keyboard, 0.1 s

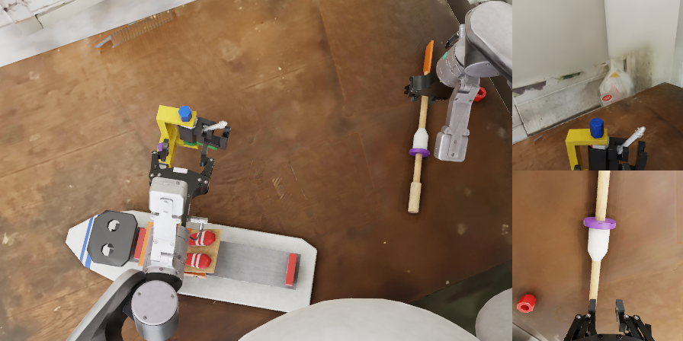R 308 910 408, -4 99 12, -100 -5 9, 24. L -111 797 263, 8 27 96, 99 9 -11, 53. Camera 979, 0 96 28, 100 0 0

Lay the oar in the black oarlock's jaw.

R> d3 f1 w1 k1 e1 L> r1 x1
